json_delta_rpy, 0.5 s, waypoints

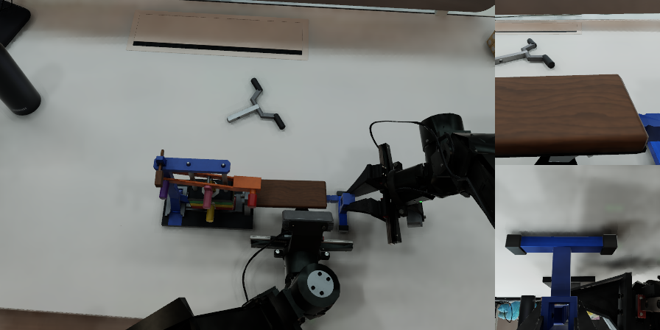R 420 -164 57, -1 69 -72, -100 -1 1, 21. L 418 -84 37, 99 0 -15, 0 -100 0, 0. Camera 149 0 765, 42 2 -91, 5 -100 0

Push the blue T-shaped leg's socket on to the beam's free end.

{"right": {"position": {"x": 5.2, "y": 4.0, "z": 1.8}, "rotation": {"roll": 0.0, "pitch": 0.9, "yaw": 0.9}, "grip": 0.00}, "left": {"position": {"x": 0.4, "y": -0.9, "z": 0.5}, "rotation": {"roll": 0.2, "pitch": 0.1, "yaw": -0.3}}}
